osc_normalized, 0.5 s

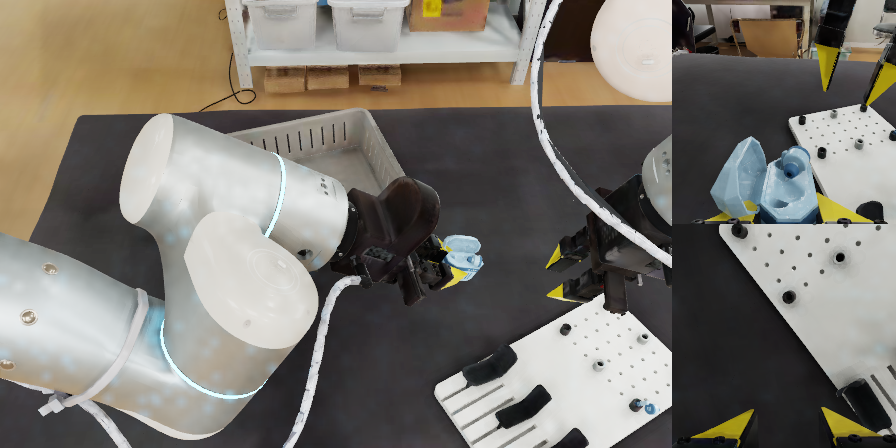R 472 -206 155, 22 25 -94, -97 15 -18, 31. L 501 -91 141, 14 -80 -58, -98 -17 0, 22. Camera 101 47 681, 66 0 -75, -1 -100 -1

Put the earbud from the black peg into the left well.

[-0.266, -0.253, -0.163, -0.121, -0.118, 0.037, 0.24, 0.000, 0.000, 0.000, 0.000, 0.000, 0.000, 1.00]
